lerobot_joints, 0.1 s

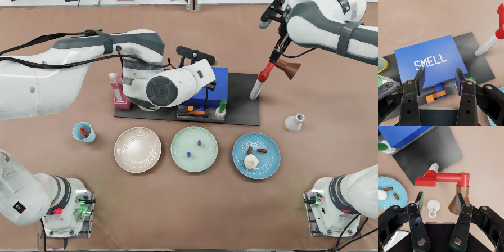R joints 25 -8 2 -122 1 116 -28, 457 -282 297, -1 2 -100, 83 -55 -1, 56. L joints -41 3 -17 -126 55 157 -81, 376 -13 279, 56 -30 -77, -40 -91 6, 47. Camera -81 26 1034, 34 1 -94, 0 -100 -1
{"right_j1.pos": 24.9, "right_j2.pos": -7.6, "right_j3.pos": 1.9, "right_j4.pos": -122.5, "right_j5.pos": 1.4, "right_j6.pos": 116.2, "right_j7.pos": -27.9, "right_grip.pos": 65, "left_j1.pos": -41.1, "left_j2.pos": 2.6, "left_j3.pos": -17.3, "left_j4.pos": -126.5, "left_j5.pos": 55.0, "left_j6.pos": 156.8, "left_j7.pos": -81.0, "left_grip.pos": 55}

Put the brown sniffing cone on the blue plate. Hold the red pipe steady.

{"right_j1.pos": 22.9, "right_j2.pos": -7.0, "right_j3.pos": -0.5, "right_j4.pos": -124.4, "right_j5.pos": 0.5, "right_j6.pos": 118.5, "right_j7.pos": -31.4, "right_grip.pos": 66, "left_j1.pos": -42.6, "left_j2.pos": 10.9, "left_j3.pos": -18.1, "left_j4.pos": -117.0, "left_j5.pos": 58.5, "left_j6.pos": 156.9, "left_j7.pos": -74.8, "left_grip.pos": 55}
